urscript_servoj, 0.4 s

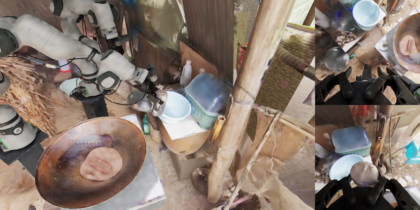R joints 33 28 3 -105 5 176 -6, 667 176 376, 55 42 -73, 58 -82 -3, 82. L joints -24 -63 21 -162 23 108 -25, 291 300 437, 15 1 -99, 10 -99 0, 89. Camera 993 -462 907, -37 68 -63, 88 48 0
servoj([0.5738, 0.4898, 0.0497, -1.8249, 0.0921, 3.0678, -0.1042]) # right
rq_move(19) # right
servoj([-0.4116, -1.1033, 0.3700, -2.8333, 0.3955, 1.8843, -0.4316]) # left
rq_move(0) # left

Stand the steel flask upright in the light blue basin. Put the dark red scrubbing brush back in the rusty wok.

servoj([0.6858, 0.6661, 0.0001, -1.6033, 0.0603, 3.1237, -0.0626]) # right
rq_move(135) # right
servoj([-0.4141, -1.1329, 0.3696, -2.8415, 0.3898, 1.8519, -0.4020]) # left
